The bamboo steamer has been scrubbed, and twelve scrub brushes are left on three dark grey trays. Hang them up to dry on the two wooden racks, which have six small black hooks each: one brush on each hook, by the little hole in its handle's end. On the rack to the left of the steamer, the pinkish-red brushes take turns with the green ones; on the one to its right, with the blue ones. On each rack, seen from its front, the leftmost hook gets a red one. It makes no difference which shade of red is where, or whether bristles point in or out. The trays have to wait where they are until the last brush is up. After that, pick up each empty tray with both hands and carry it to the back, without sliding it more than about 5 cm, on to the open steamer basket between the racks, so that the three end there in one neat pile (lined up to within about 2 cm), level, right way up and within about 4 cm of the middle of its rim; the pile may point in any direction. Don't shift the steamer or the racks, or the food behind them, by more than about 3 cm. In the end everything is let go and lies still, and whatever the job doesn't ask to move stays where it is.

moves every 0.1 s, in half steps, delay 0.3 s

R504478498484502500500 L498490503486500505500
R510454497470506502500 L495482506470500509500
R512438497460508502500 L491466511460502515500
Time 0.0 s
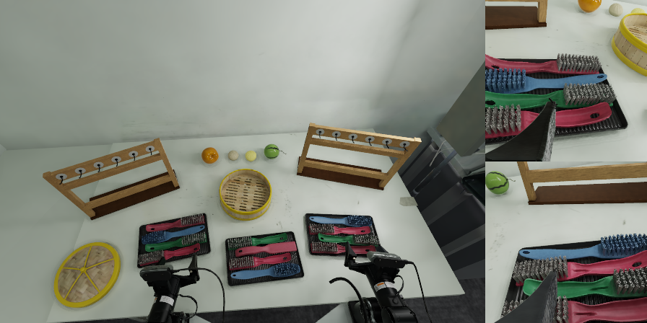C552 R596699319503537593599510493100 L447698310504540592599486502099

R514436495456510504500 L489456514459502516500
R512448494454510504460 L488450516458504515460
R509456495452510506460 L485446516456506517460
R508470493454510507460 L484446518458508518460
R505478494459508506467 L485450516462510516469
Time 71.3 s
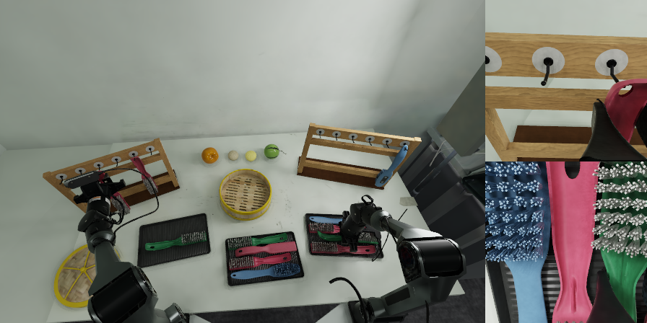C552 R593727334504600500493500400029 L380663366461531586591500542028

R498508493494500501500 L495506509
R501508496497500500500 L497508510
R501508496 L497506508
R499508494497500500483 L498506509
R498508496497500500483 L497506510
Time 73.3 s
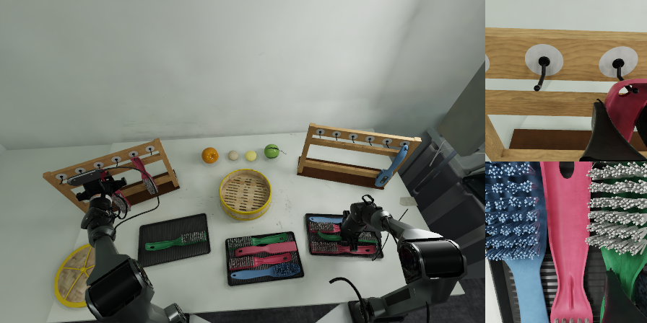C552 R593726335504600500493501400017 L378666370461531587591500541028

hold
R499500502500500500514 L500500500498498499514
R499500502500500500508 L500500500498498499512
L498500499500498500507
R499500507
R498500509
R498500509
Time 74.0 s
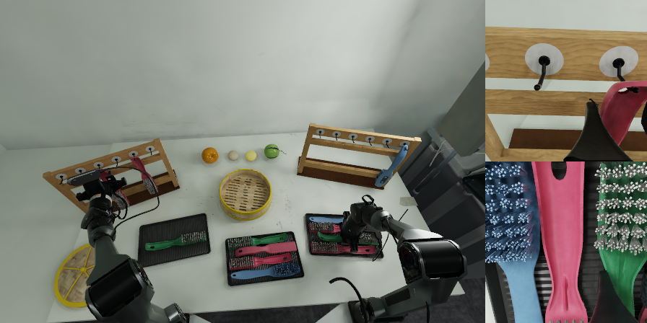C552 R593726333504600499493499400025 L378667369461531587591499541039

R498500509
R499486507 L505500491
R499472507 L509500482
R499460507502500501505 L518500461
R499456502499500502505 L523498447
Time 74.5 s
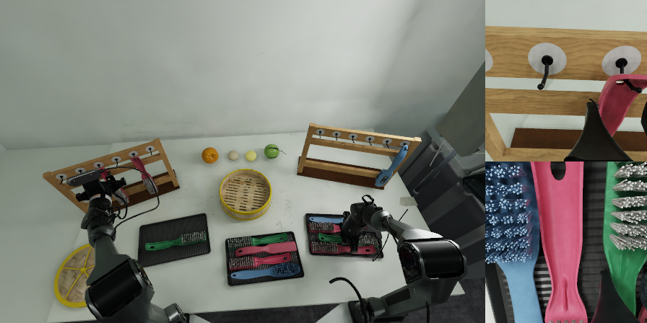C552 R593726333504600499492499400025 L378667369460531586591500542038

R500468500 L518496458
R501476498 L520496462
R500480500 L520498465500500500500
R500480500 L520498465
R500480500500498500500 L516498470
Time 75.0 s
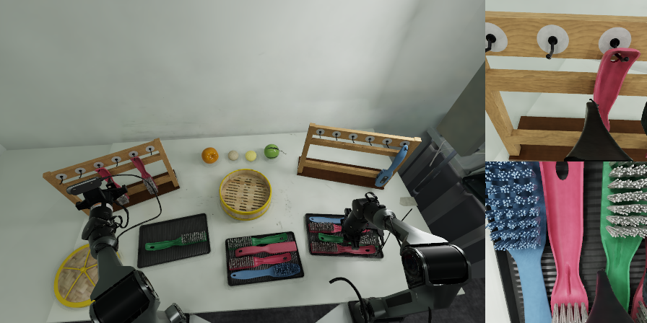C552 R592721334503600498491498400029 L381666360459531586590500543038

R500482500 L513500474500498500500
R502484501 L510500480
R500486503 L509500482
R500486503 L506500482
R500486503 L508502483501498498500
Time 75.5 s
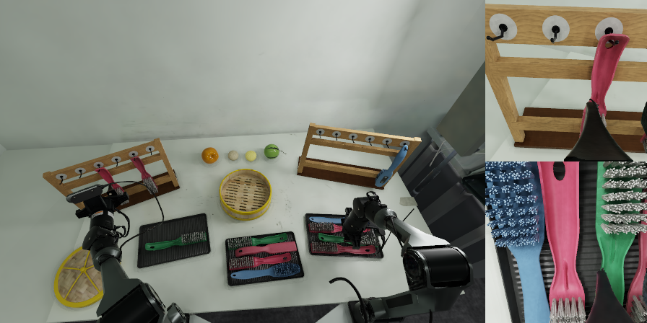C552 R592719334503600497491497400029 L385666354458531585590501544038

R500486500 L510502485
R500486500 L506500489
R500488503 L502500494
R500490503
R500490503
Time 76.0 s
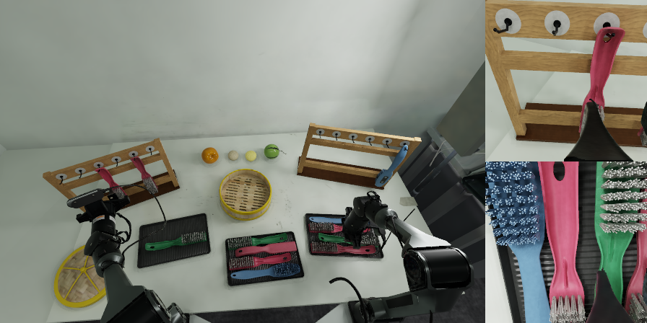C552 R592718334503600497491497400029 L386666351457531585589501545038

R500490503
R502492501
R500494500
hold
hold
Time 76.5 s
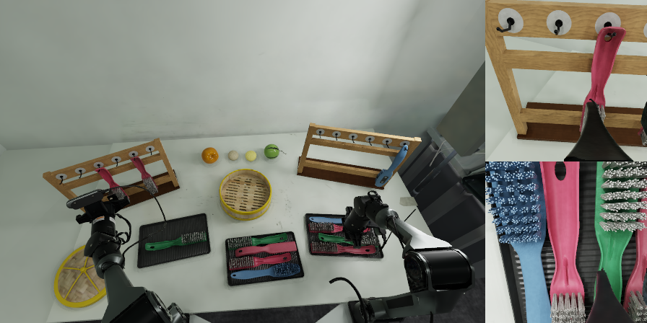C552 R592717334503600498492498400029 L386666350457531585589500546038

hold
hold
hold
R500506500503500500500
R500512500506500499500
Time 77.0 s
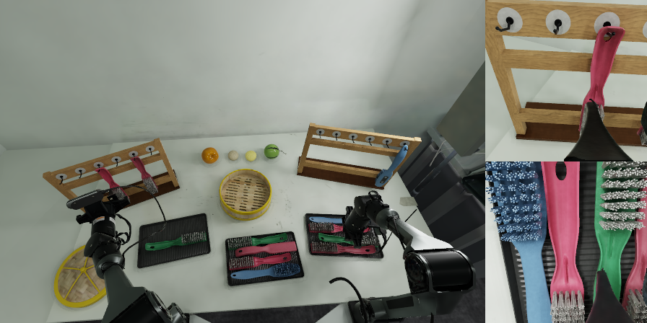C552 R592717334503600498492498400029 L386666351457531585589500545038

R502518501508500499500
R502522501510502500500
R503522502512502501500
R503522502513502500500
R502520501510502500500
R502520501504502498500
R502520501498502499500
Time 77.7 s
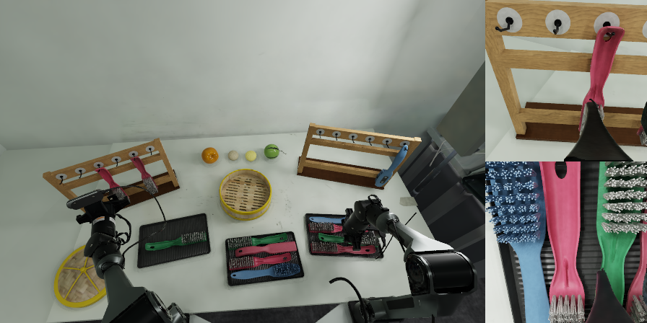C552 R592720333503600503493503400029 L386666351457531585589500545038

R503520500
R504518498
R503512500
R501510498
R501510498
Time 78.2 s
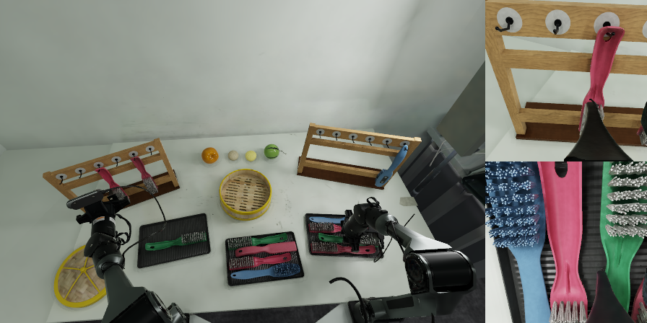C552 R592722334502600504492505400029 L386666351457531585589500545038

R502510497
R502506497
R501504498
hold
hold
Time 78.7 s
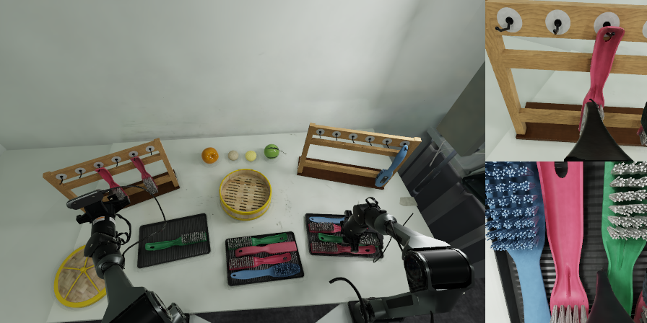C552 R592724334503600504491504400029 L386666351457531585589500545038

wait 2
R502502501497500500500
R503504502496500499500
R503506502493500499500
R503506505494500501500
R503510505493500499500
R502512501493500499500
